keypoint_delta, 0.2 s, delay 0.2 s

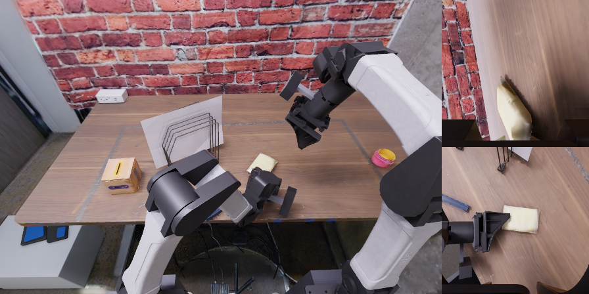R 235 414 429, -36 91 20, 47 -1 88, 59. L 118 607 457, 40 42 81, -18 91 -38, 31. Camera 630, -1 72 70, 100 1 0

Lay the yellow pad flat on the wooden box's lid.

R500500500502500504498500496 L500502499505476510495525489
